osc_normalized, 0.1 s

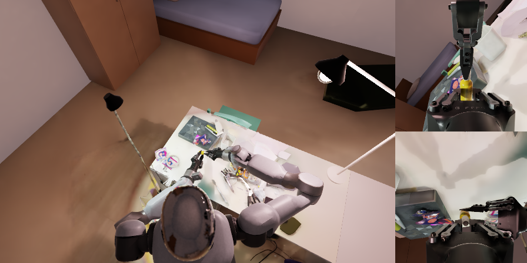R 513 -115 109, 46 58 -67, -71 69 11, 15. L 534 -92 79, 85 -43 -31, -50 -46 -73, 24. Camera -102 -25 1352, 53 -4 -84, -10 -99 -2

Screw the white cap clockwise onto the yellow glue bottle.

[0.003, 0.005, -0.003, 0.000, 0.000, 0.000, 1.00, 0.000, 0.000, 0.000, 0.000, 0.000, 0.000, 1.00]
